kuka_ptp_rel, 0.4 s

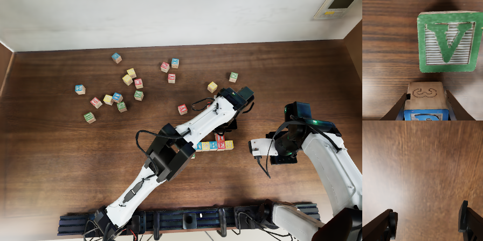R joints -12 78 48 -61 0 -102, 208 -292 91, -1 0 -100, 100 2 -1, 61. L joints -51 149 133 -73 -1 -49, 322 -134 21, 0 0 -100, 1 -100 0, 30. Camera 70 25 794, 36 -1 -93, -4 -100 0

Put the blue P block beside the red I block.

R: GRIP(62.0)
L: PTP_REL {A1 0.10, A2 0.14, A3 0.25, A4 -0.18, A5 0.01, A6 0.06}
L: GRIP(17.8)
